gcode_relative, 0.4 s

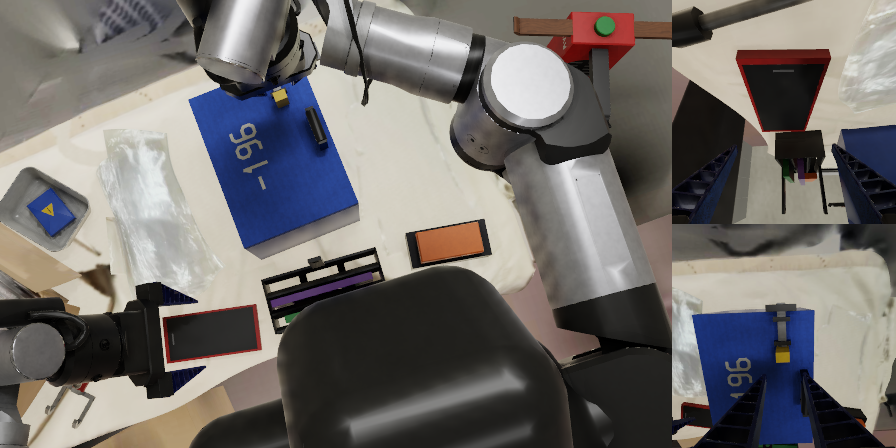R 470 -17 229, 17 -3 -98, 7 -100 4, 39. L 197 211 46, -8 -59 -81, 99 -15 1, 98. Camera 125 9 1110, 16 -5 -99, -30 -95 0

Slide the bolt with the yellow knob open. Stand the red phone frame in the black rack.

T1 G91 G1 X2.9 Y-0.2 Z-43.3 A0.1 B-0.1 C0.0 S37.7
T2 G91 G1 X-2.3 Y-13.9 Z-40.4 A0.1 B0.1 C-0.4 S98.2
